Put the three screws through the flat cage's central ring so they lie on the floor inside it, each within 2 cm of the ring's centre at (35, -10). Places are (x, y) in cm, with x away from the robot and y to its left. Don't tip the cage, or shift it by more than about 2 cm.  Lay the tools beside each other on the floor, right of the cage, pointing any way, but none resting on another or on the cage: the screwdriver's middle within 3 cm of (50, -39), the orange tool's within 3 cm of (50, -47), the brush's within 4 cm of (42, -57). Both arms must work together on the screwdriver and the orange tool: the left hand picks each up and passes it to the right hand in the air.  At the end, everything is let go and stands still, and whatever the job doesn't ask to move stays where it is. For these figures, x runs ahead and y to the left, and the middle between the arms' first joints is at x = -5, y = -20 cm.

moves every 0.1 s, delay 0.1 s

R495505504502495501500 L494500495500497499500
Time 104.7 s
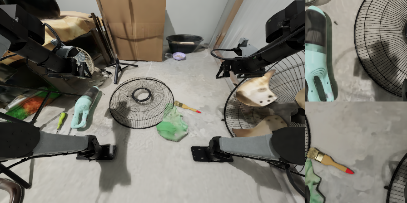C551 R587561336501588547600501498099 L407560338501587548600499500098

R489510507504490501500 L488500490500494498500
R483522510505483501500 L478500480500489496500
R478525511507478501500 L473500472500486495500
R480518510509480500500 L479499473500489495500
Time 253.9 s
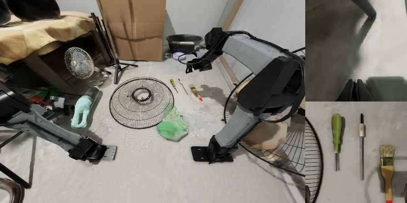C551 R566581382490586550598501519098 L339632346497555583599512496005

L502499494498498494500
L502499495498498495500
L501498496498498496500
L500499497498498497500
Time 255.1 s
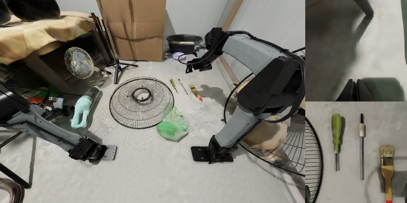C551 R566581382490586550598501519098 L339632345499556583600508496005

L499496498
L499496498498498499514
L499496499
L498494500
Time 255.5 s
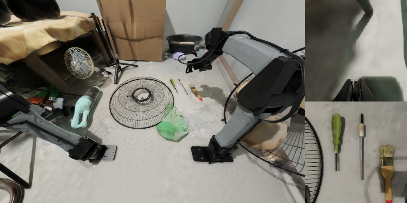C551 R566581382490586550598501519098 L340633344499557582600505497018

L496492502500500502492
L496492502501500503495
L495492503501500503494
L493492503501499504500
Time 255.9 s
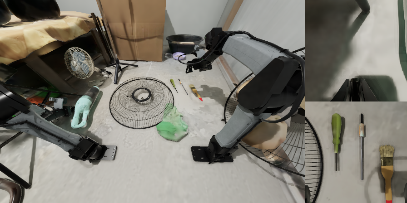C551 R566581382490586550598501519098 L341633344501557582600503497011

L493492503501499504500
L492492503500499505500
L491492503500499505500
L491492503501499505500
L491492503500499505507
L491492503500499505507
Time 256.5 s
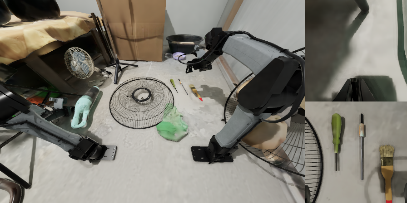C551 R566581382490586550598501519098 L341633344501558582600502497011

L492492503501500505500
L494492503501500505500
L494492503501500504500
L494492503501500504500
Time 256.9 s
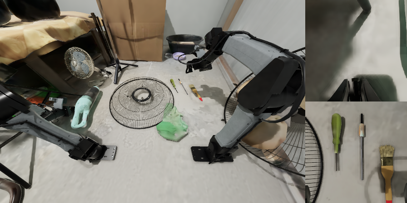C551 R566581382490586550598501519098 L341633344500558581600503498015

L494492503501500504507
L495493503502500504507
L496493504502501503500
L498494504503501503500
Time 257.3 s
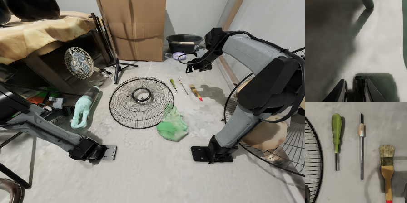C551 R566581382490586550598501519098 L340633343499559580600503499022

L498494504503501503500
L497494503503501502500
L497494503503501502500
L498494503502501502500
L499494504502501502500
L499495503
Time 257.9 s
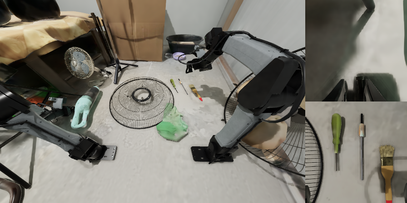C551 R566581382490586550598501519098 L339633344498559581600504499022

L499495502
L500496501
L500496501
L501497501
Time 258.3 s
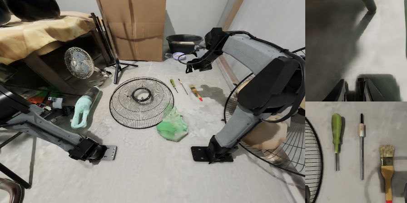C551 R566581382490586550598501519098 L339632344498558581600506499022

L501498501
hold
hold
L503500501501501498500
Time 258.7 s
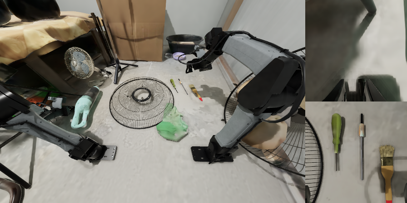C551 R566581382490586550598501519098 L339632344498558581600506499022

L505500501500501497500
L505501504500501496500
L505503505499501494500
L505503506499500495500
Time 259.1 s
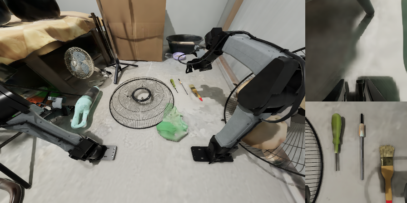C551 R566581382490586550598501519098 L339631345499557582600505498022

L505505506499500495500
L506510503498500495500
L504511501498500496500
L504513500498499496500
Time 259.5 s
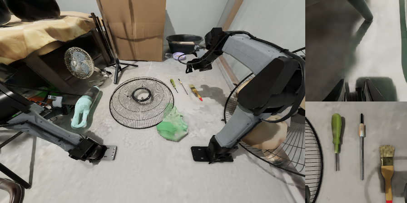C551 R566581382490586550598501519098 L340630346500557582600505497022

L504514500498499496500
L504515499498499496500
L505517499498500496500
L506517498498500496500
L506518498498500495500
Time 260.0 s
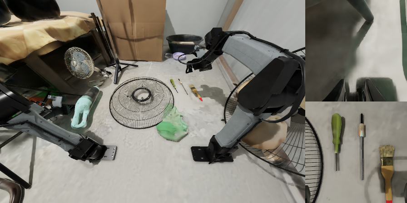C551 R566581382490586550598501519098 L339630346499557582600505497022

L506518498498500495495
L506518498498500495495
L506518498497499495492
L506518498497499495492
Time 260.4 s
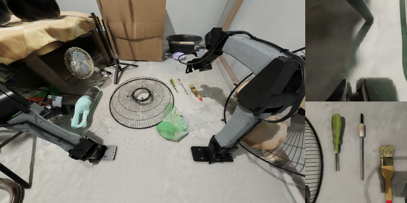C551 R566581382490586550598501519098 L340630346500556583600505497016

L506516498498499496493
L505512498498499497495
L504512497497499497495
L502511496496499498495
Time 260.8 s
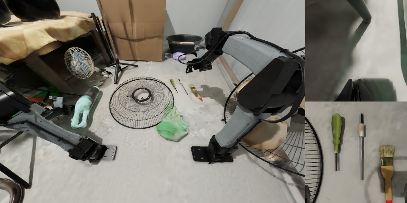C551 R566581382490586550598501519098 L341631347502555584600503496003

L502511496496498498500
L502511495495498498500
L502511495495498498500
L502511495495498498500
L502511495495498498500
L503511495496499498500
L503511495496499498500
L503511496496499498500
L503511496496499498500
L503511495495498498500
L503511495496498498500
L503511495496499498500
L503511496496499498500
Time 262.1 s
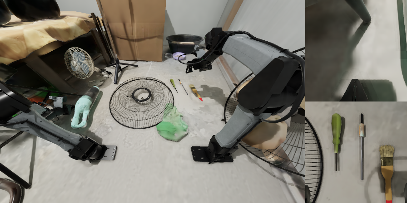C551 R566581382490586550598501519098 L340631347501554584600503496000

L503511495495499498500
L502504496495499497500
L501496497495499497500
L501496496496498497500
L500496496496498498500
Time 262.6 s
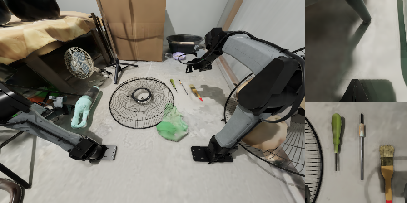C551 R566581382490586550598501519098 L340631347502556583600502496000

L500496496497499499500
L500496496497499500500
L500496496497499500514
L500496496497499500514
L500496496497499499511
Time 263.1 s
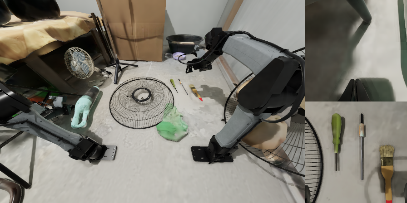C551 R566581382490586550598501519098 L341632346502557582600501497013

L500495498
L497489502502500503500
L497490503503501503500
L496490504503501503515
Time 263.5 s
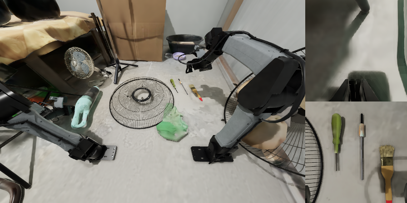C551 R566581382490586550598501519098 L342633345503561579600498499013

L496490504504501503515
L496490504504501503509
L496491504504501503500
L497492504503501503500
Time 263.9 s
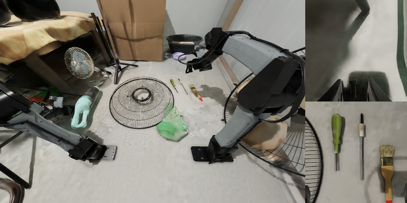C551 R566581382490586550598501519098 L341632345502561580600498498028

L498494504503501502500
L499496503
L499498502
hold
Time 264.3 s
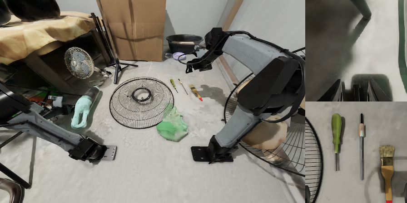C551 R566581382490586550598501519098 L341631346501559581600501498028

hold
hold
hold
hold
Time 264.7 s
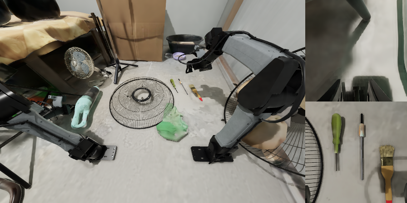C551 R566581382490586550598501519098 L341630346502558581600501497028

L501504500
L502507500
L502507500
L503510499
L505514498
L506516498
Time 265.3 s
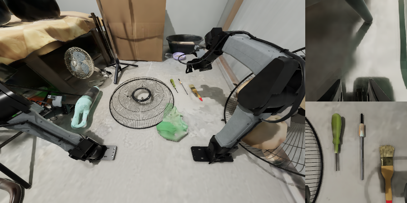C551 R566581382490586550598501519098 L340629347500557582600504497028

L507518497498500497500
L509520497497500496500
L510521496497500495500
L511522496497500495500
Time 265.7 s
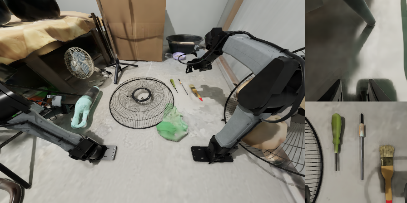C551 R566581382490586550598501519098 L339629347499556583600506498028

L511521496497500495500
L511521496497500495500
L510520496497500495500
L511520496497500494500
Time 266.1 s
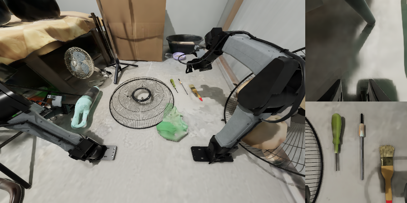C551 R566581382490586550598501519098 L339630347499556583600506497028

L510518496497500495500
L506510498498500497500
L503505498
L503505498
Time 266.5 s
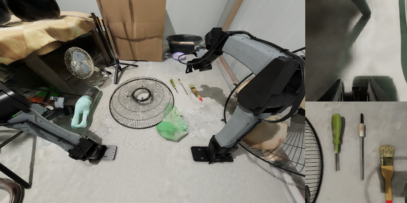C551 R566581382490586550598501519098 L341633346501557582600503497028

L502505498
L502505498
L502505498
L502505498
L502505498
L502505498
L502505498
L502505498
L502505498498499498495
L502505498498499498495
L502504498498499498492
L500504498498499499492
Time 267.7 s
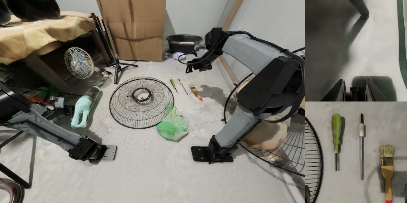C551 R566581382490586550598501519098 L342633346502557582600502496023

L499504498498499500492
L498504498498499500492
L498504498498498500493
L499504498498498500494
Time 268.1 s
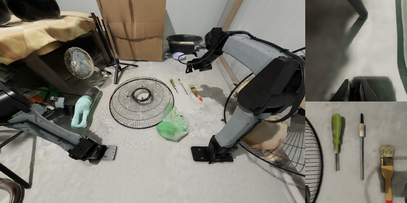C551 R566581382490586550598501519098 L342633347502556583600501496010

L499504498498499500495
L500504497498499499495
L500504497498499499495
L500504498498499500495
